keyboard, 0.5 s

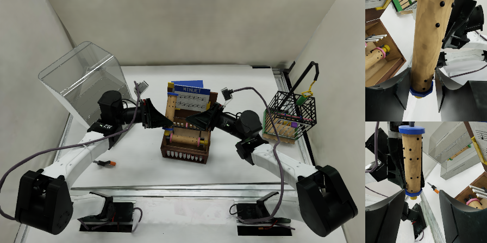R 26 609 367, -88 -9 46, 22 79 58, 51. L -58 616 354, 97 12 22, 21 -85 -47, 35. Camera 882, -1 87 50, 100 1 0

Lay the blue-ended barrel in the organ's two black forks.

R> r1 w2 q1 j1 L> d3 s2 k1 l1 x35
